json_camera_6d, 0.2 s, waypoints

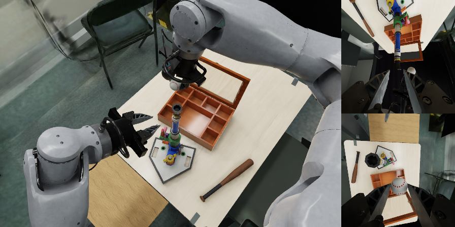R 15 -87 683, -18 42 89, -73 -66 17, 36. L -43 19 622, 69 -23 68, -61 -70 38, 31. Camera 902, 0 -47 -88
{"right": {"position": [0.015, -0.087, 0.683], "rotation": [-0.663, 0.617, -0.425, -0.728, -0.664, 0.172], "gripper": 0.036}, "left": {"position": [-0.043, 0.019, 0.622], "rotation": [-0.391, 0.680, 0.621, -0.607, -0.697, 0.381], "gripper": 0.031}}

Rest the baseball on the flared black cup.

{"right": {"position": [0.016, -0.073, 0.642], "rotation": [-0.741, 0.513, -0.432, -0.644, -0.725, 0.244], "gripper": 0.000}, "left": {"position": [-0.043, 0.019, 0.622], "rotation": [-0.390, 0.680, 0.621, -0.607, -0.697, 0.382], "gripper": 0.032}}
